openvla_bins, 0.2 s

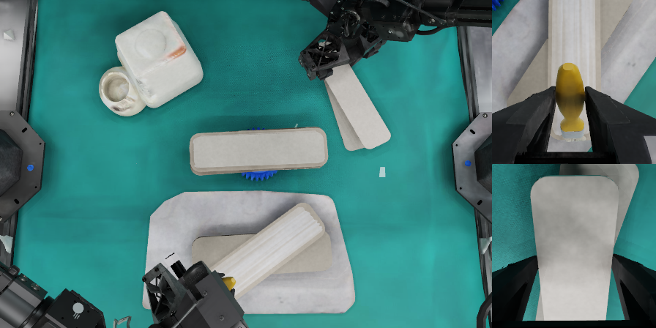R 173 -183 828, 5 23 97, 89 -45 6, 54. L -32 174 620, 49 -21 84, 58 80 -14, 20. Camera 811, 0 -20 -98

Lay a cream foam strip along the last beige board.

128 128 128 128 127 128 157 128 128 128 128 128 128 29
